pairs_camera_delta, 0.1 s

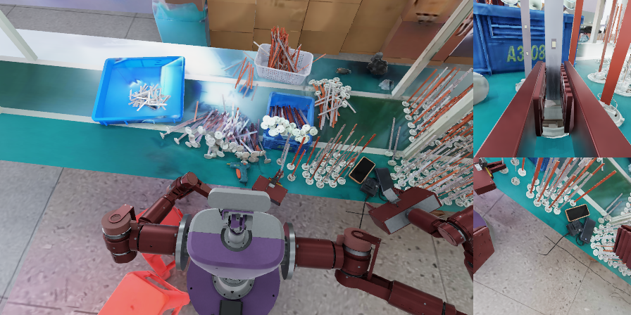R 484 137 894, 3 -12 99, 85 -52 -8, 92. L 229 79 1409, 53 -75 40, 85 45 -28, 9. Camera 1329, 2 -47 -88

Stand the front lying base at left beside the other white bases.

R: position x=+0 y=+0 z=+0 rotation rx=+0.1 ry=+0.0 rz=+0.0 | L: position x=+3 y=+15 z=+0 rotation rx=+3.3 ry=+0.3 rz=+2.2 grip=-9
